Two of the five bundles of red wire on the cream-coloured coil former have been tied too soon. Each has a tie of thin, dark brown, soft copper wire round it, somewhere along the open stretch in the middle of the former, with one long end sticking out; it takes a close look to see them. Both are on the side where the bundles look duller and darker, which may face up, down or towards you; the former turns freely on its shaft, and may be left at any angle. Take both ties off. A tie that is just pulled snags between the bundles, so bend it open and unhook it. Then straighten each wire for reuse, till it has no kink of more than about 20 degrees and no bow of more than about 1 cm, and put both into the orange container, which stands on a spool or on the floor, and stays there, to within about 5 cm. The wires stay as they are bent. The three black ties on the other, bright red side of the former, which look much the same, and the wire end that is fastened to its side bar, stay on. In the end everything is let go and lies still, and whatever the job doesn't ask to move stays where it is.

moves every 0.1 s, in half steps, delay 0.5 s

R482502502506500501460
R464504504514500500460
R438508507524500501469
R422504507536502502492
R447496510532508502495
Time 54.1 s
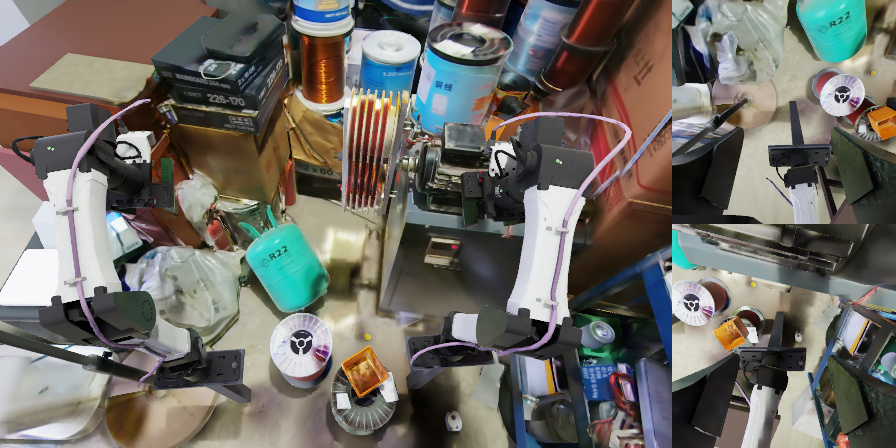C557 R580655353495590543600503506087 L403655360497589546600500505087

R448494518535514504500
R445498529537516504500
R435504526536512502500
R435498526543516505500
R435490532547522507500
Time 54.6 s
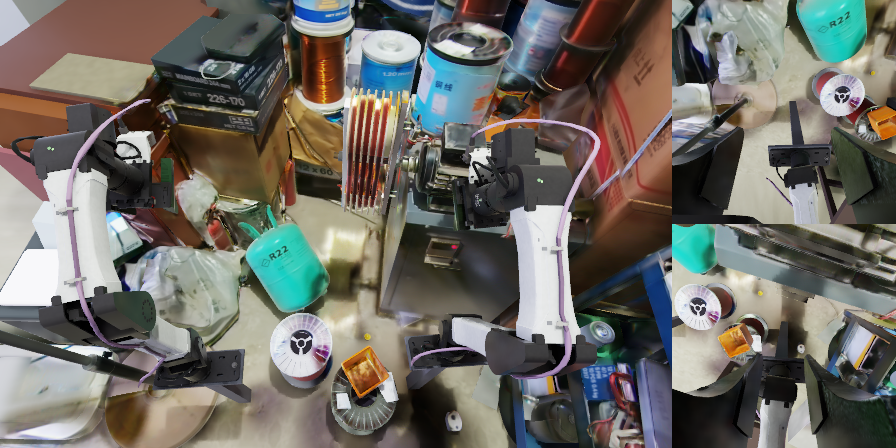C557 R569658352490586551599503514041 L403655360497589546600500505087

R441490533545522509500
R440488535548524511500
R438486537550524510500
R441484533548520511500
R440480535548522513500
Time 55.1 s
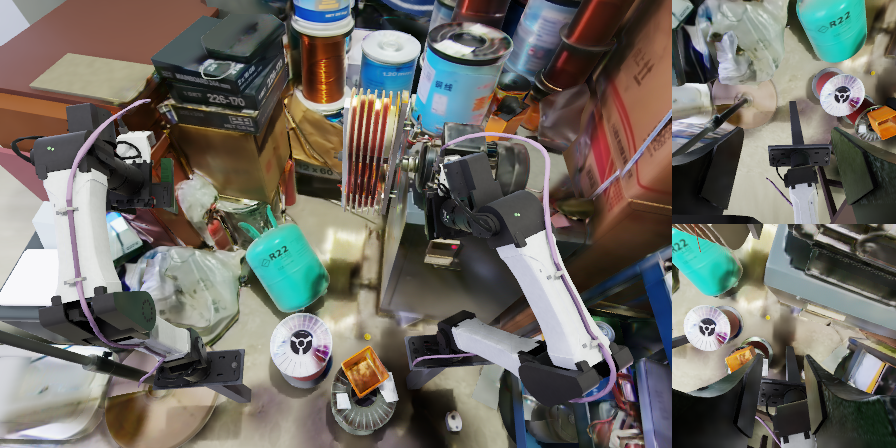C557 R554661353488575565598501518041 L403655360497589546600500505087

R434484536550520512500
R433486532546518511500
R437488529544516511500
R445482529540516514500
R452480524538514514500
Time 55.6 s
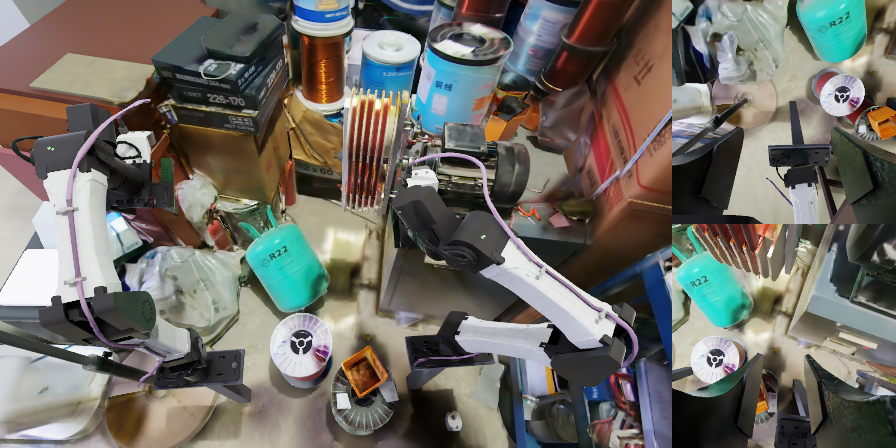C557 R538663355487559580598498518041 L403655360497589546600500505087

R472478519527512511500
R478482515525512507500
R481484512523510505500
R479492508520506502500
R481494508518506500500
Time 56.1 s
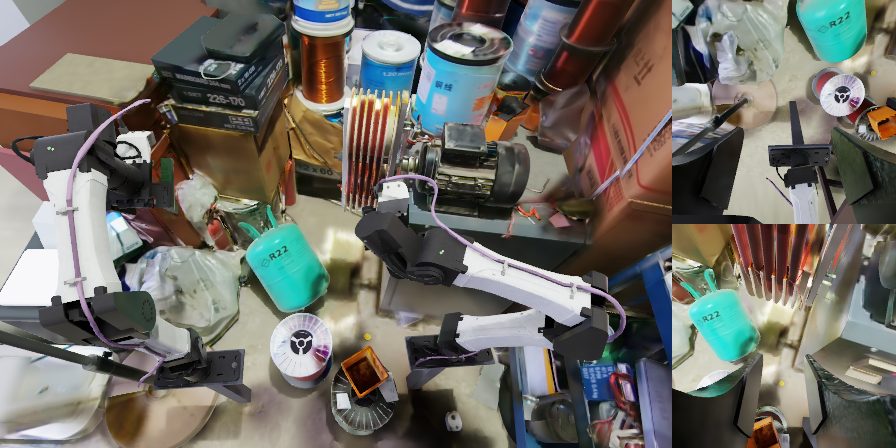C557 R524665358487540591599497515041 L403655360497589546600500505087

R489492507514506500500
R491492505512506501500
R490494503512506499500
R488498503512504499500
R490500503512504497500
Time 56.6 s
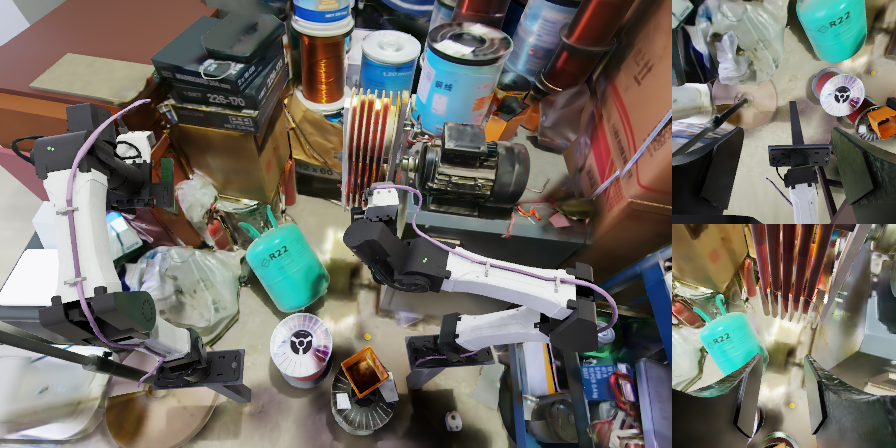C557 R518664360488529595599500513041 L403655360497589546600500505087

R494498503510504497500
R498496500508504497500
R500496500506504497500
R504498500506504497500
R504500500506504497500
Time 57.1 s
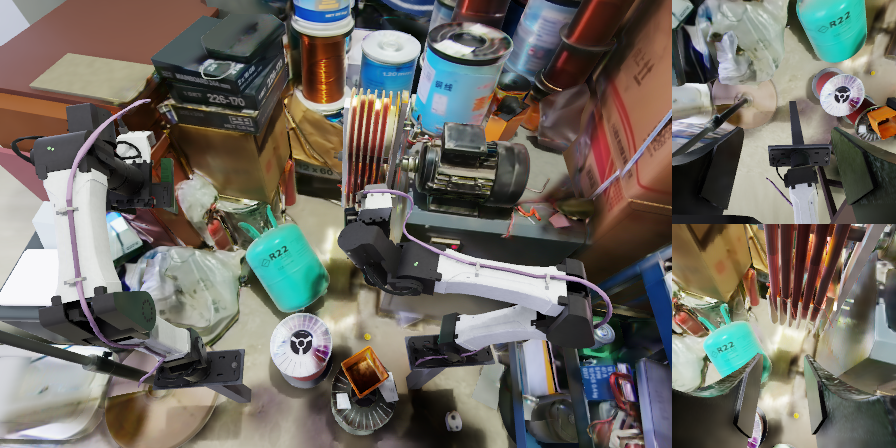C557 R515664361488523596599501512041 L403655360497589546600500505087

R504502500504504496500
R506502497504504496500
R504500500
R504500500
hold
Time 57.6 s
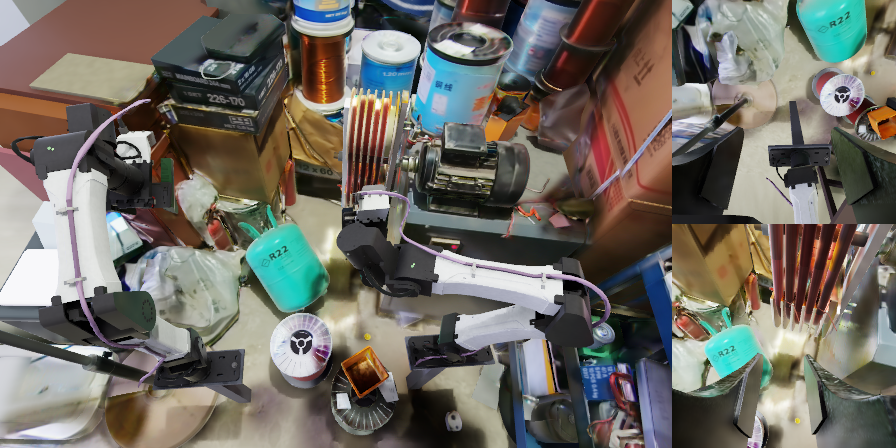C557 R514663362488521597599501512041 L403655360497589546600500505087

hold
hold
hold
hold
hold
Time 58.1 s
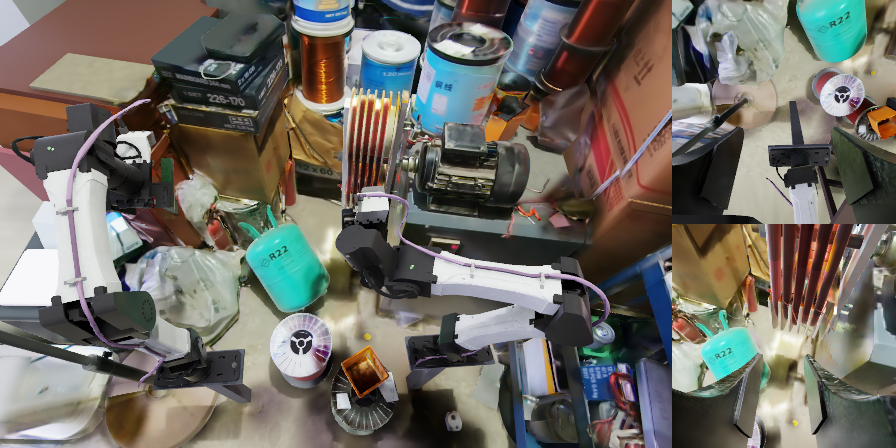C557 R514663362490520598599500511041 L403655360497589546600500505087

R498514518504506502500
R496528537510512501500
R496536555514518502500
R499526561517522504500
R498508557517520510500
R498496549518518514500
R502490536514512513500
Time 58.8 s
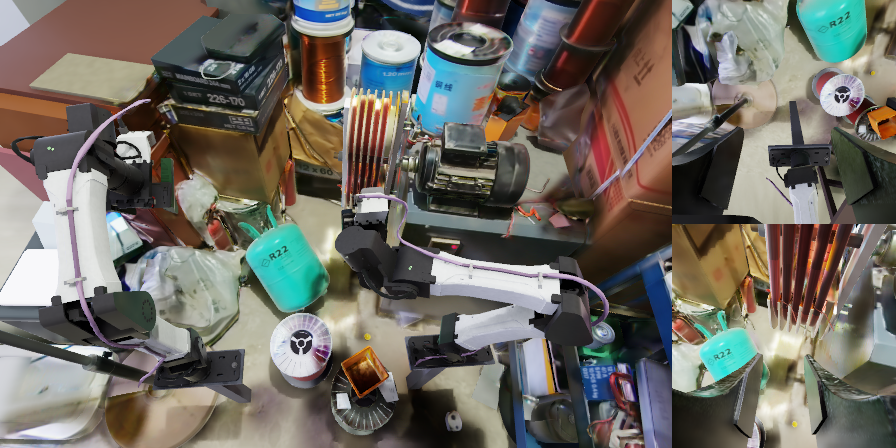C557 R514665362490519598599499510041 L403655360497589546600500505087

R506486534509512511500
R508482531507510507500
R510486531503512506500
R507486523502508504500
R505482524502508504500
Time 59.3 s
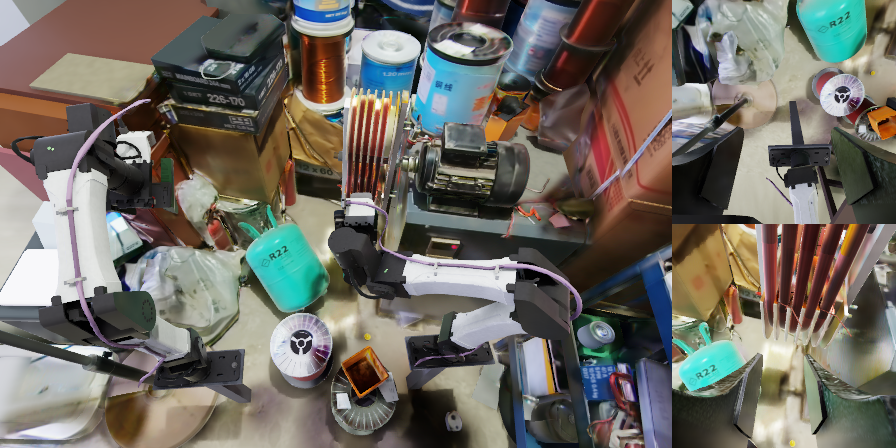C557 R513674371500512599600496500041 L403655360497589546600500505087

R503478526503508506500
R501478528503508506500
R501476526503508508500
R501472524503506508500
R500472520503506508500
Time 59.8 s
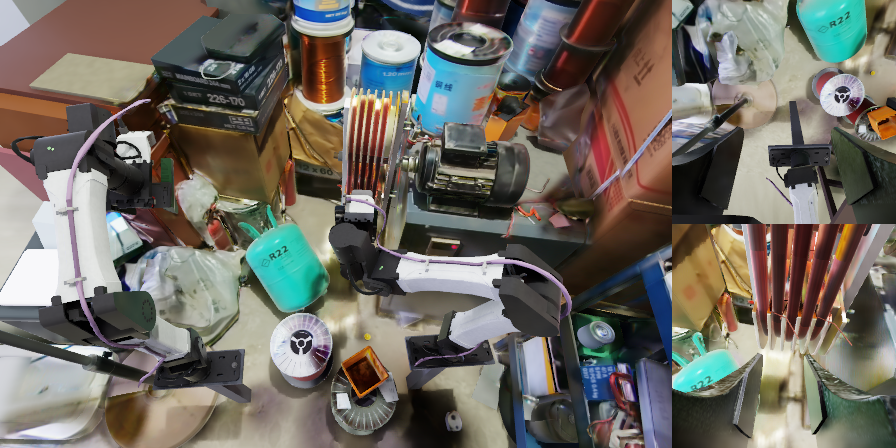C557 R514674374505510599600496495041 L403655360497589546600500505087

R500474518503504508500
R498478514503504508500
R500478514503504506500
R500478514503504506500
R500478514503502508500
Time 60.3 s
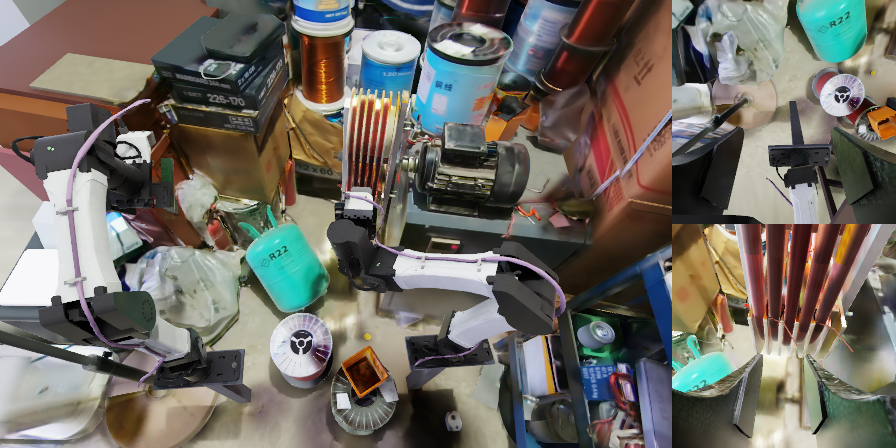C557 R514674376508510599600496492041 L403655360497589546600500505087

R499480512503502506500
R499490506
R496494502
R496498502
hold
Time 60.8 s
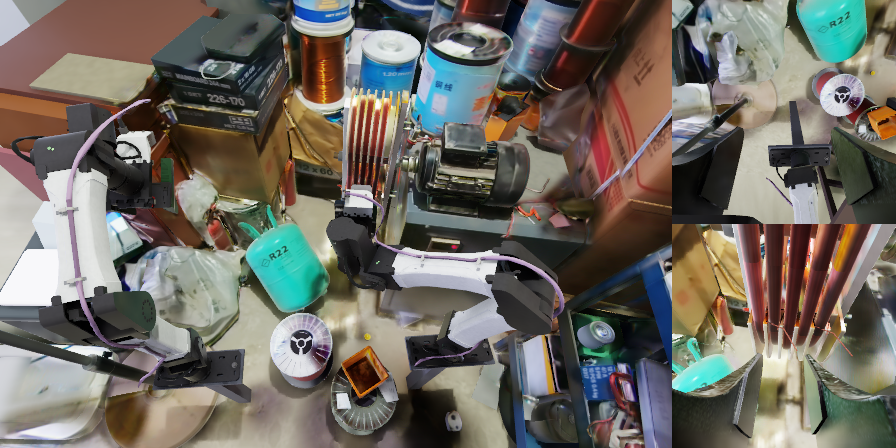C557 R514673377509509599600497491041 L403655360497589546600500505087

hold
hold
hold
R498500500500498500460
R498500500500498500460
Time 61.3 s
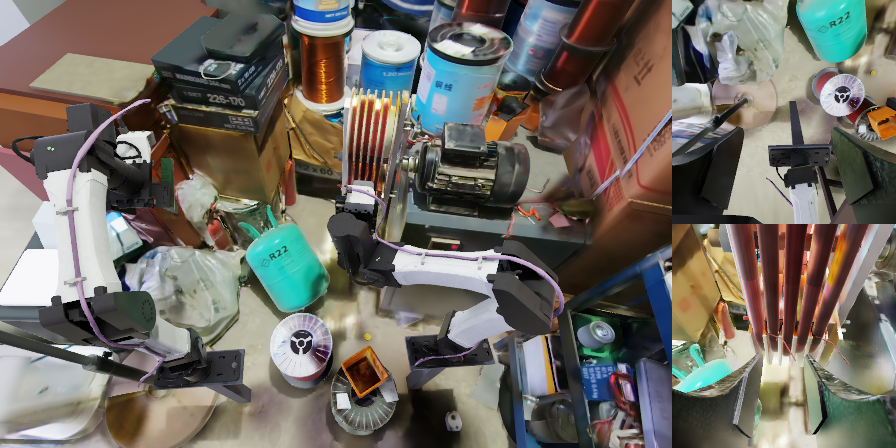C557 R515671378510508599599499490041 L403655360497589546600500505087

R498500500500498500479
hold
hold
hold
R498504496498500502500
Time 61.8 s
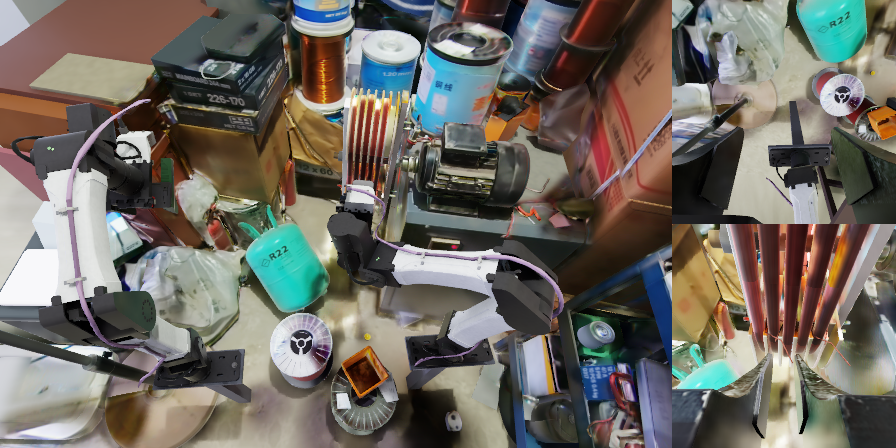C557 R514671379510508599599499490011 L403655360497589546600500505087

R493506495498498504500
R487506491
R481506490498494502500
R483506490
R481506488
R474506487498492500500
R476506487498492500500
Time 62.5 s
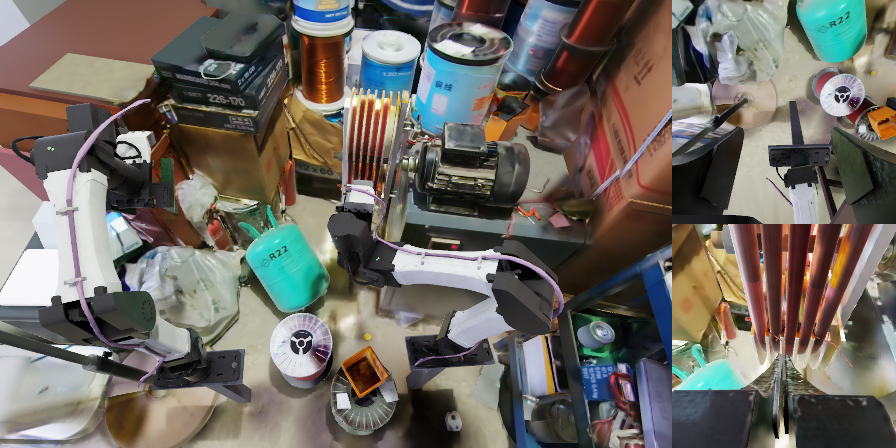C557 R514671379510508599600500490001 L403655360497589546600500505087

R478506482498492500500
R478506480498490500500
R480506480498492500500
R482506484498492500500
R484506486498494500500
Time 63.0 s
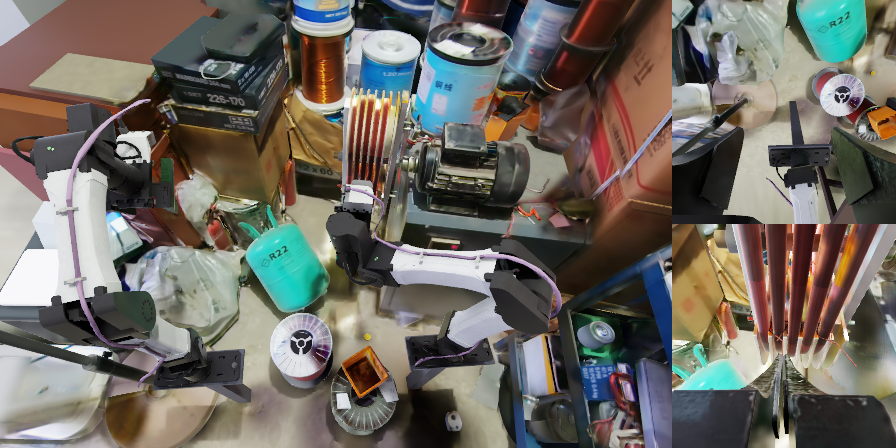C557 R513672379509508599600500491001 L403655360497589546600500505087

R486506485498494500500
R486506485498494500500
R486506485498494500500
R489506489
R493504493
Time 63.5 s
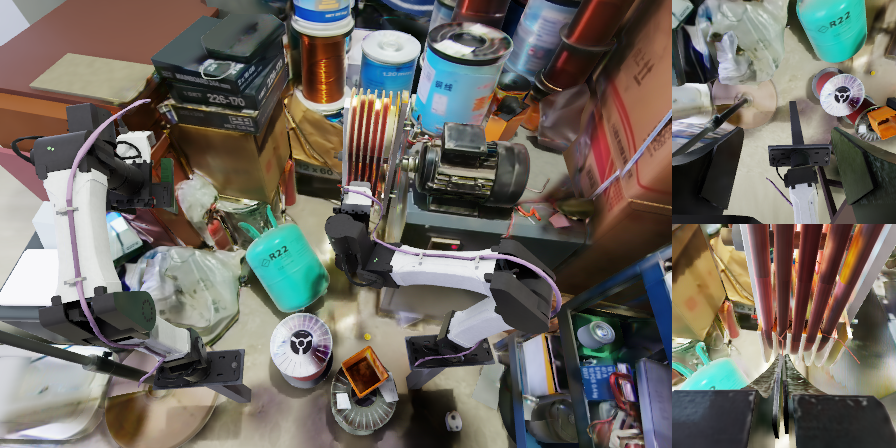C557 R512672378508508599600500492001 L403655360497589546600500505087

R497504494
R498504496
hold
hold
hold
hold
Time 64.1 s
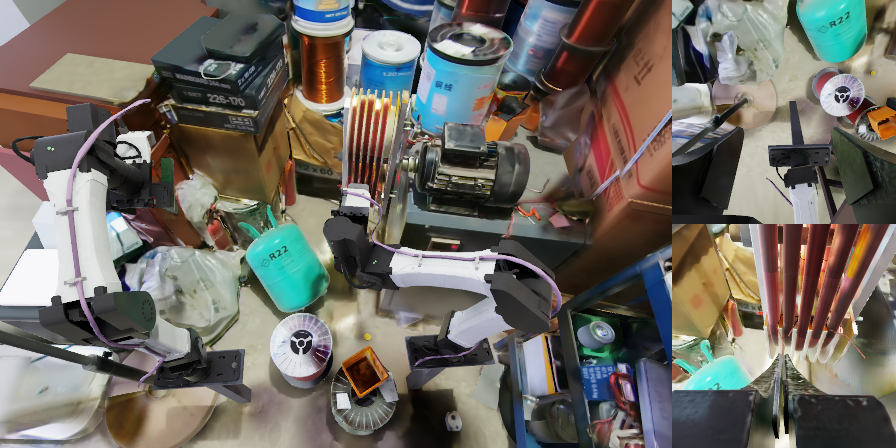C557 R511672377506509599600501494001 L403655360497589546600500505087

hold
R496498496500498500500
R493500495
R493500495
R493500495
R501482508502502504500
R506466521505506509500
R508456533507510511500
R509450543508514513500
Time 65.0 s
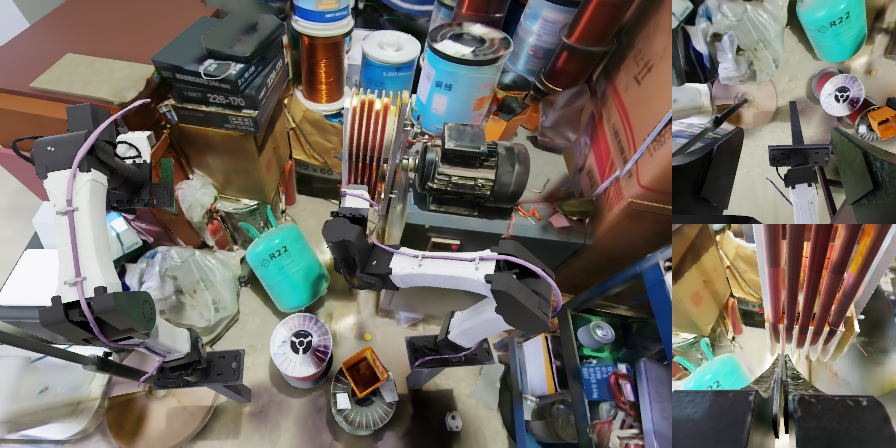C557 R510672376505509599600500495001 L403655360497589546600500505087

R512454549508516513500
R514462551505516511500
R519474546505516507500
R519484540505514506500
R518492530502510504500
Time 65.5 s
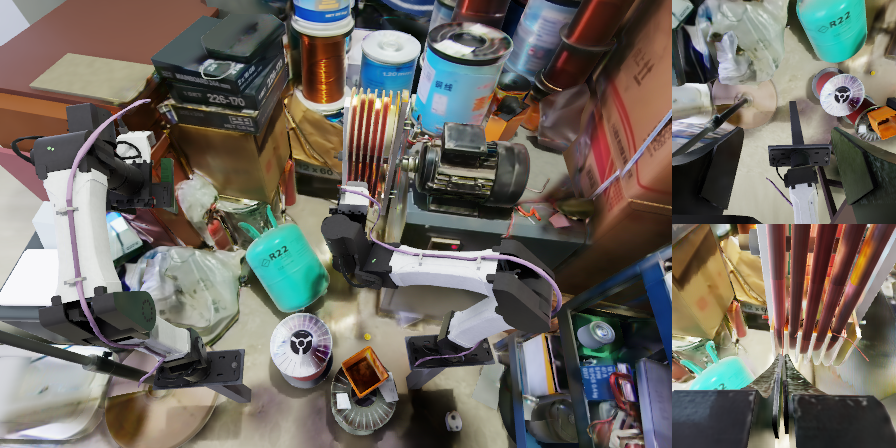C557 R509669377506508600600503494001 L403655360497589546600500505087

R517494524502508504500
R516494520502508504500
R516494516502506504500
R516494516507508525500
R516494516509510547500
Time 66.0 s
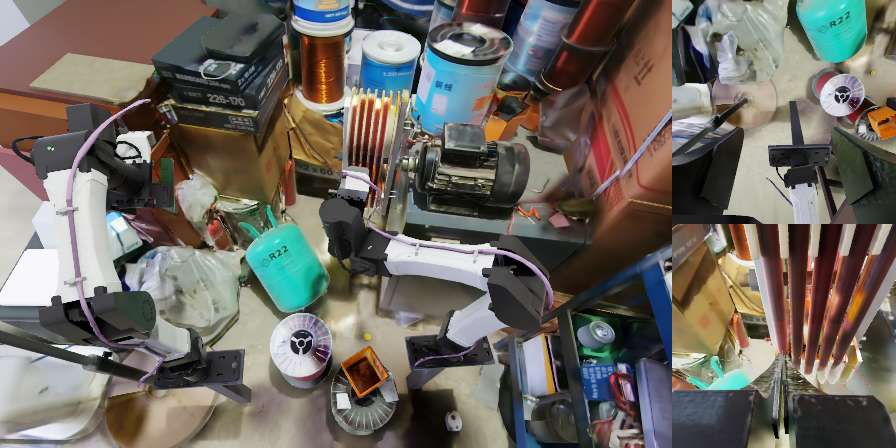C557 R509663382510506599599507489001 L403655360497589546600500505087

R516494516513512581500
R518494516516514607500
R520494514520514624500
R517494512522512634500
R516492512522512638500
R514490513524512640500
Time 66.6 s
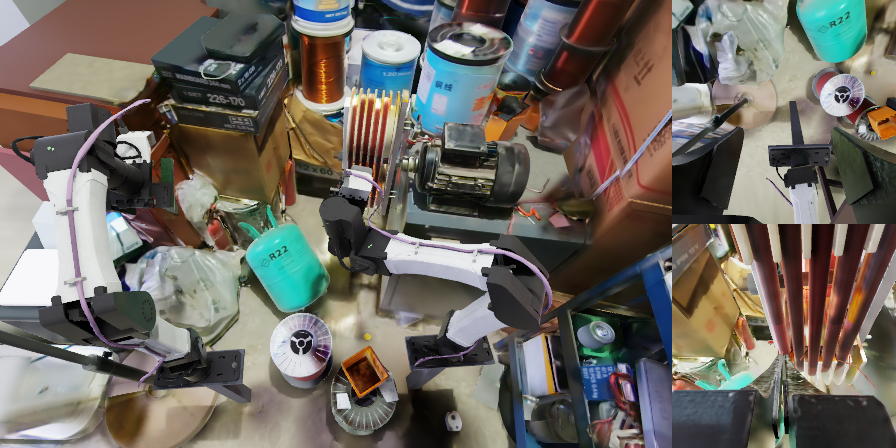C557 R509663383511506599598517488001 L403655360497589546600500505087

R512488513524510634500
R512486513523510626500
R514482513520508604500
R514480513518506585500
R512478513513504561500
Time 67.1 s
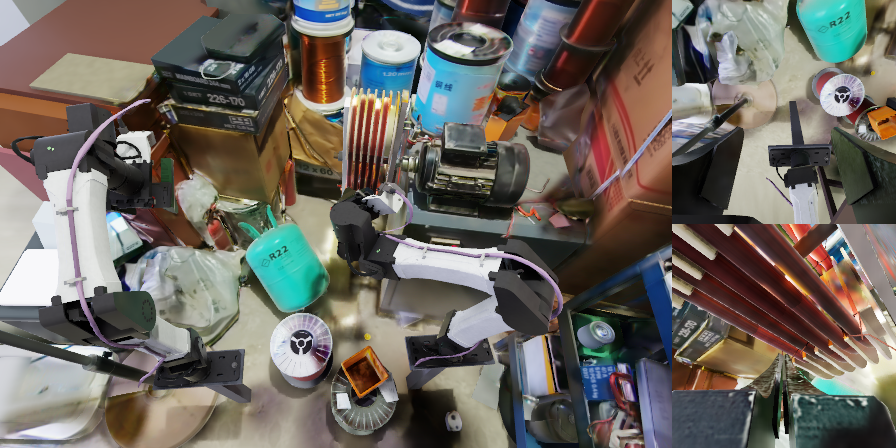C557 R509665383514506599564575486001 L403655360497589546600500505087

R512478513511504543500
R511478511510502531500
R511480511509502523500
R511482511508502519500
R511482511508502517500
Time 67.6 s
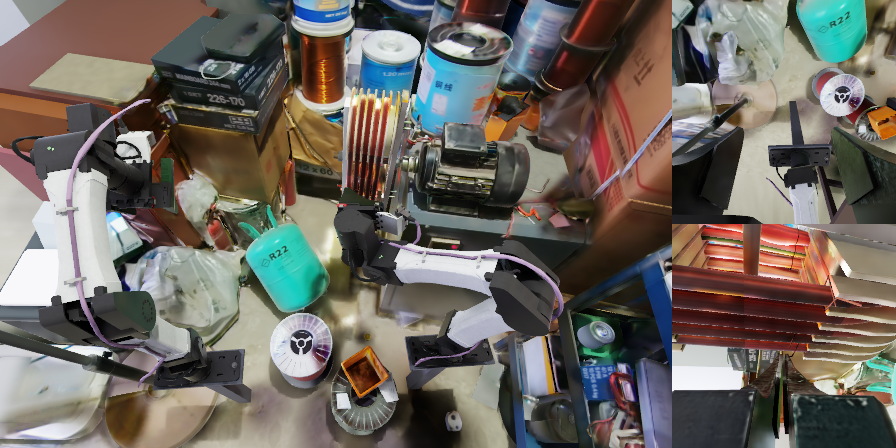C557 R509666383515507599514599491001 L403655360497589546600500505087

R511484511508502515500
R511484509507502511500
R511484509505504509500
R511482509505504507500
R511482509505504507500
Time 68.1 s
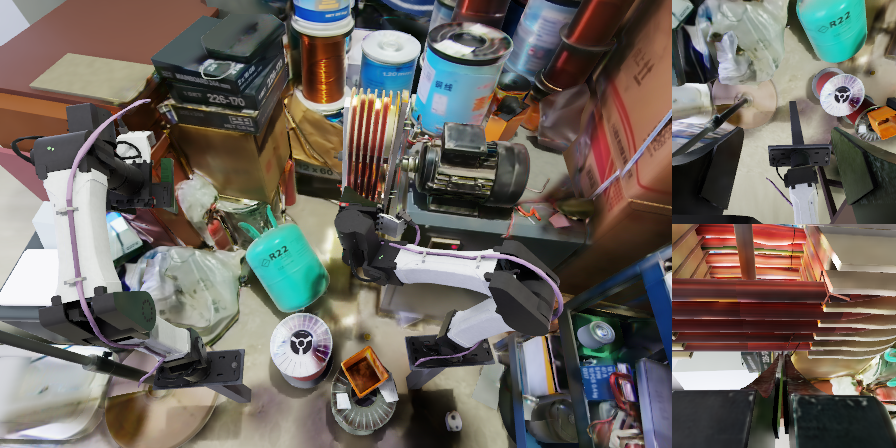C557 R509665383515507599504600492001 L403655360497589546600500505087

R511482509505504507500
R508488503505502506500 L512502499501498492460
R508492497 L526502499502498486460
R508492497500500482500 L546504499503496473460
R508492497497498460500 L566504498506494461466
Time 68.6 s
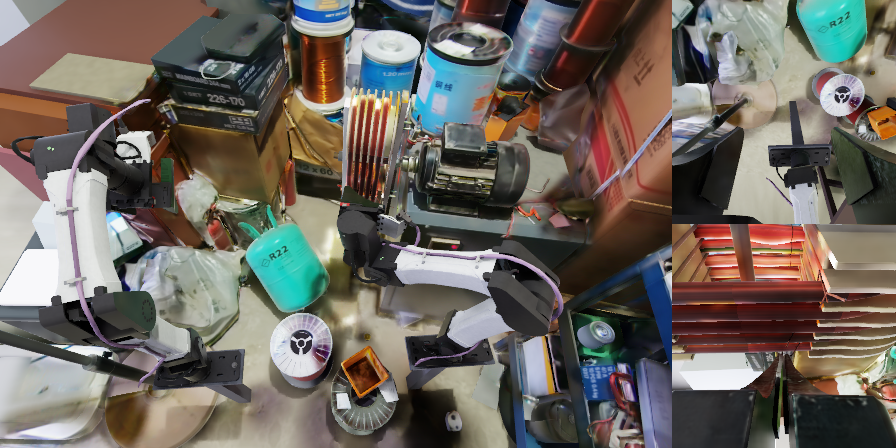C557 R509665384514506599501600493001 L403655360497589546600500505087

R508492497491496425500 L586500498510494450473
R508492499488496397500 L600492496516492446489
R508492499486496377500 L608484498519492441500
R510492499482496365500 L611480499519492439500
R512496499482496359500 L611482503519490437500
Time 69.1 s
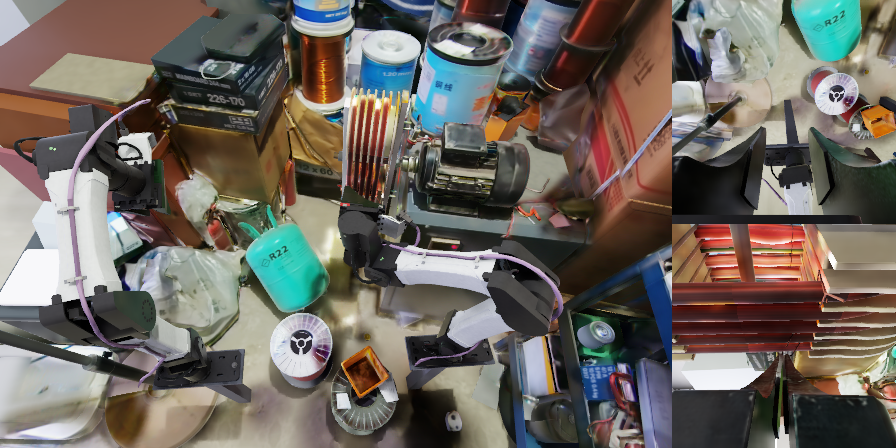C557 R509665384513506599502600494001 L406656360501590544600495507034

R512498499481496355500 L609482505519490435500
R512504499482498363500 L609480505519490435500
R512512497481500369500 L608472508521490435500
R511514495483500391500 L608468510521492435500
R513514492485502409500 L606466510521492435500
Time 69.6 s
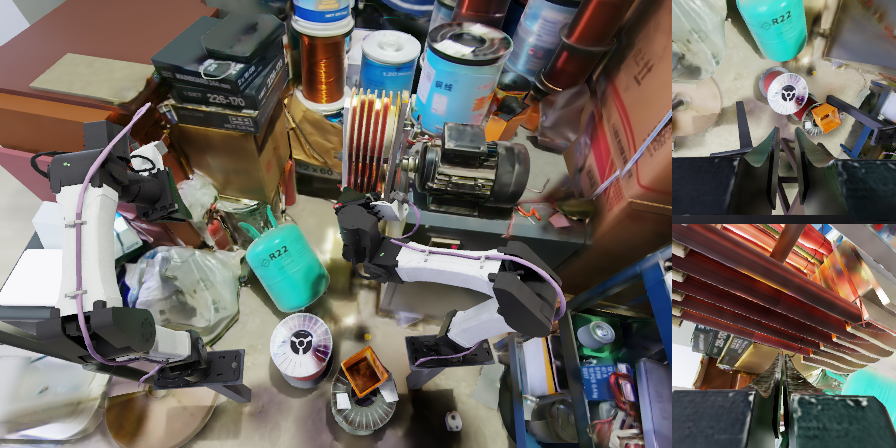C557 R509664384511505599555583490001 L421659359524585548593467513015

R515520486488502433500 L604464510520492433500
R512526479490502449500 L602462510520490433500
R509532473491500461500 L600458511522490433500
R508538467492500467500 L598452513524490433500
R510540465492498469500 L596446515524490433500
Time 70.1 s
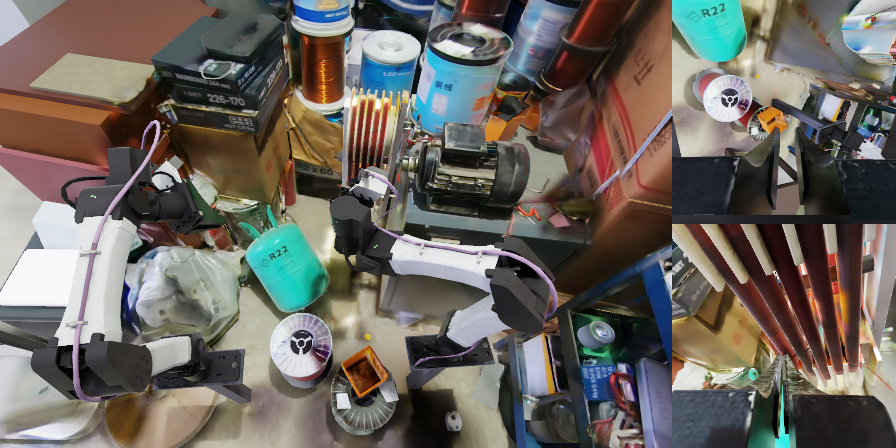C557 R509662384509504600594533490001 L439662358546570554576437518015

R514536462493500473500 L592442516524488433500
R516524468495500478500 L581440519525484437500
R519514472496502480500 L565436521526482443500
R519508474498502484500 L551432522524482449500
R518506478498502484500 L529428521524484461500
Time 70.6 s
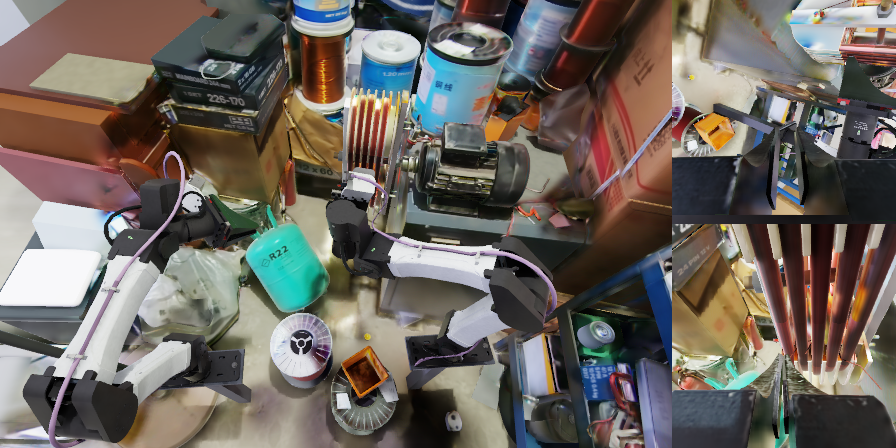C557 R508664382505505600599515494001 L458665356563549560548415520015

R516506478498502484500 L522434518522486465500
R514504478498502486500 L518444516521486469500
R514504478498502486500 L521458510517490472500
R513504476498502486500 L519464508513490474500
R511504477498502486500 L515464510513492476500
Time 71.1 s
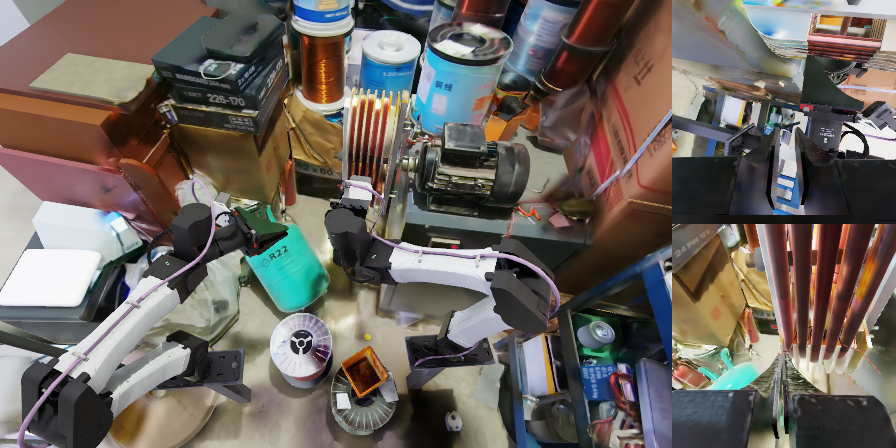C557 R508668379503507600599511496001 L473666356571528564521404518015

R512504479498502486500 L515466508514492478500
R512504479498502486500 L515468508514492478500
R512504481498502486500 L515470504512494481500
R512504481498502486500 L507468505512494483500
R510502485499502490500 L500466504511494487500
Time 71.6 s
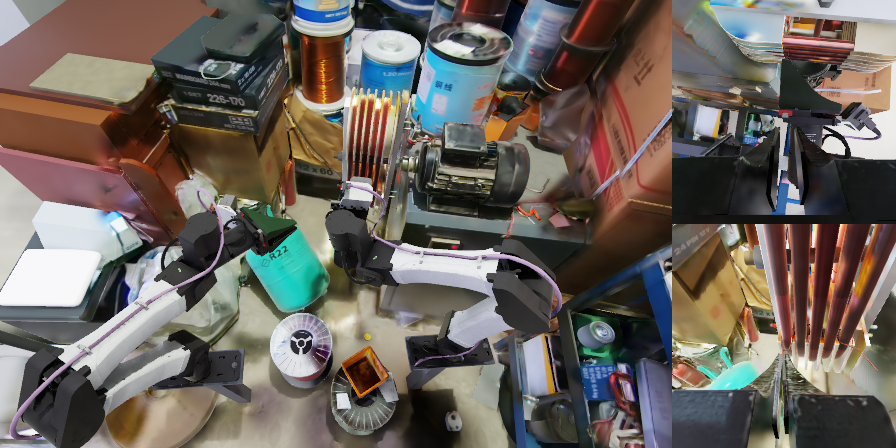C557 R508668378503507600599511497001 L478663357571516569508401514015

R509502489499502492500 L498468504511496489500
R507504495499502494500 L500474502509498491500
R506506499 L500474500509498491500
R506506501 L500476500507498493500
R504504502 L500482500507498493500
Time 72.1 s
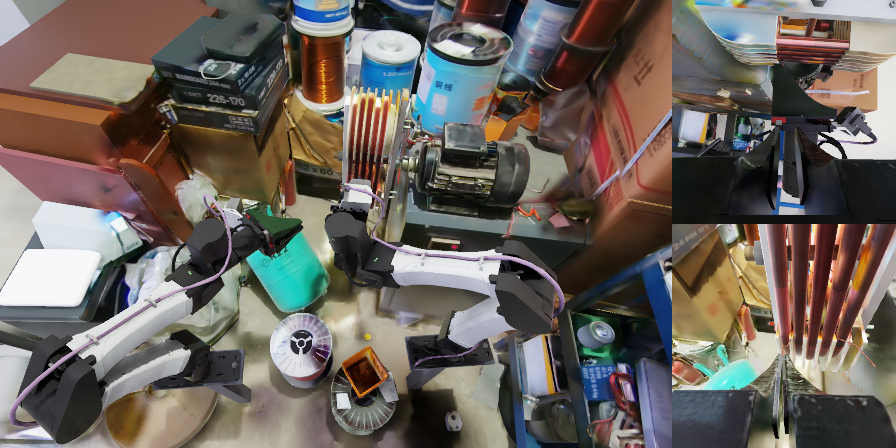C557 R508668377503507600600508497001 L481662358570510571501401512015

R504504504 L500488500506498495500
R504504504 L498492500
R504504502 L500496500
R504504502
R504504502
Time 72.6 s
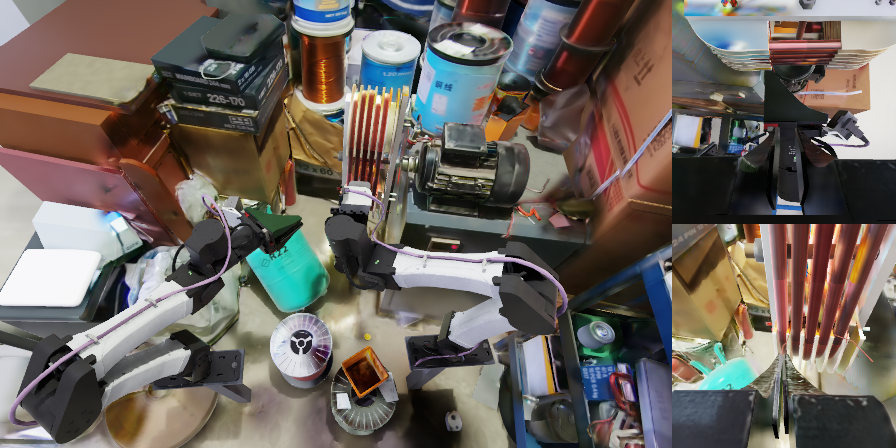C557 R509668375503507600600506497001 L481660358569506572498401510015

R504502502
R504502502
R502502502
R502502502
R502502502
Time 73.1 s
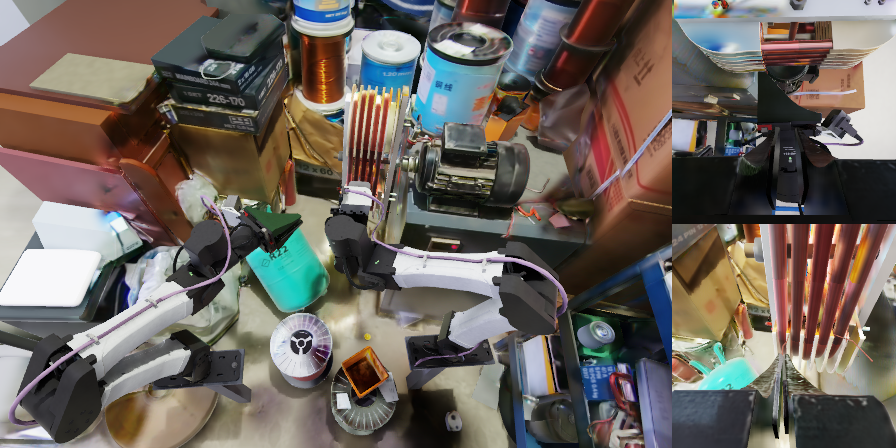C557 R509668375503507600600505497001 L481659359569503573496400508015

R502502502
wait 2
R503500506500504500500
R505498511
R503496512502504500500
R502492514502504502500
R502484514503504506500
R500476514503504510500
R500466514506504513500
R498456514506504515500
R498446514508504519500
R498436514508504521500
R496434515511504523500
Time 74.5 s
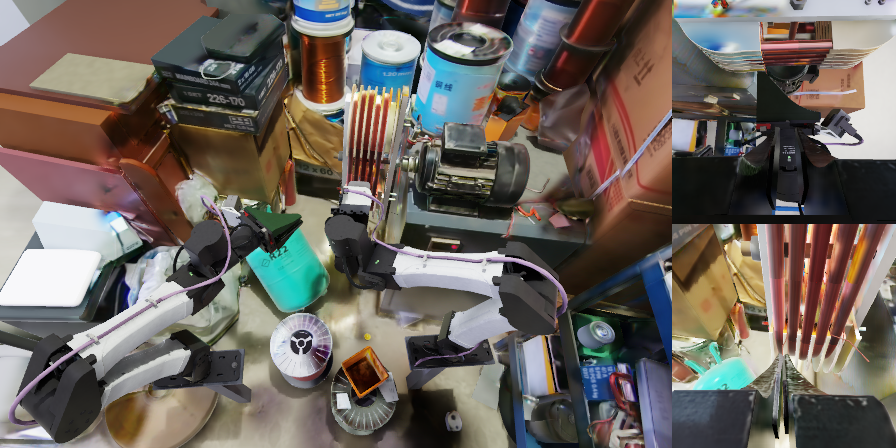C557 R510668376504508600600503496001 L481659359569503573496400508015

R495434513511502523500
R495438511509502523500
R495440511509500523500
R495442511509500523500
R495448509508500521500
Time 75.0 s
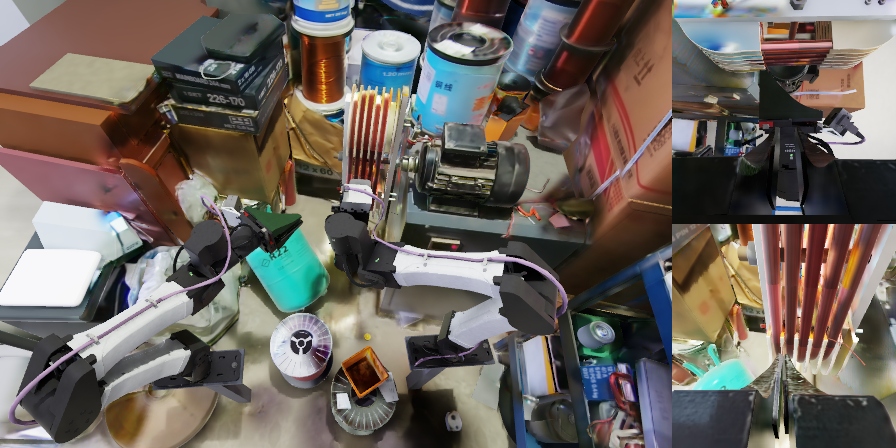C557 R510667376505507600600504494001 L481659359569503573496400508015

R493450509508500521500
R493450509508500521500
R493450509508500521500
R493456509508500519500
R493468505506498515500
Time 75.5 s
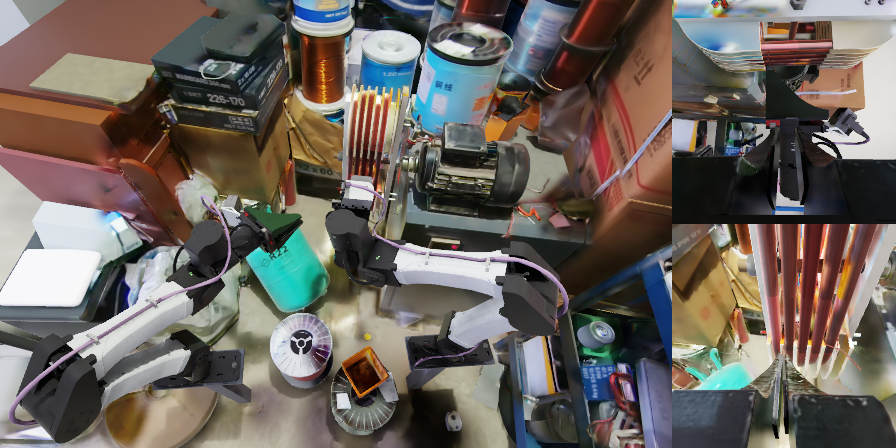C557 R511664377506506600600505493001 L481659359569503573496400508015

R494482503503498510500
R492492501503496506500
R492498501
R494502501
R494506499
